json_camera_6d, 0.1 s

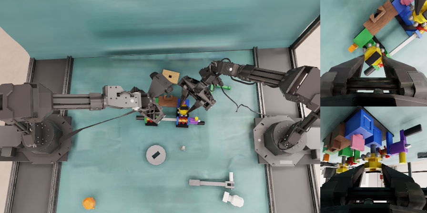R 99 4 980, -49 68 55, 70 68 -22, 34. L -36 2 977, 19 10 98, 71 68 -21, 34. Camera 1039, -1 -28 -96
{"right": {"position": [0.099, 0.004, 0.980], "rotation": [0.520, -0.279, 0.807, 0.701, 0.679, -0.217], "gripper": 0.034}, "left": {"position": [-0.036, 0.002, 0.977], "rotation": [0.680, -0.731, -0.063, 0.708, 0.676, -0.205], "gripper": 0.034}}

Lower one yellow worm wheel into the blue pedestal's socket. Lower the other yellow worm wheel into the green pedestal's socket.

{"right": {"position": [0.099, 0.007, 0.990], "rotation": [0.522, -0.280, 0.806, 0.700, 0.680, -0.217], "gripper": 0.012}, "left": {"position": [-0.036, 0.005, 0.988], "rotation": [0.679, -0.731, -0.063, 0.708, 0.676, -0.205], "gripper": 0.012}}
